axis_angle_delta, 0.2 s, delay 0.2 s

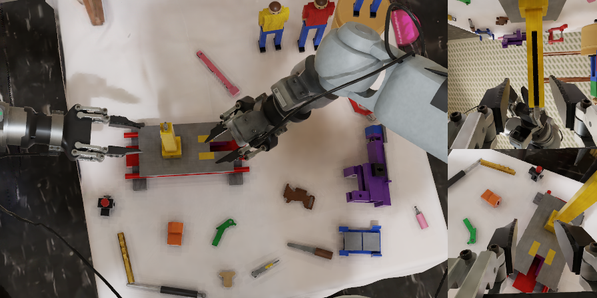R 391 -27 185, -6 68 -73, 94 28 17, 38. L 450 96 162, -27 -92 -28, 96 -27 -3, 38. Camera 107 33 1359, 23 -6 -97, -25 -97 0

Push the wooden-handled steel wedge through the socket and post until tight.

right position: -2.8 -2.9 0.0; rotation: -0.14 -0.34 0.93 18.4; gripper: 3.1
left position: 0.0 0.0 0.0; rotation: -0.67 -0.71 -0.21 0.1; gripper: 3.8
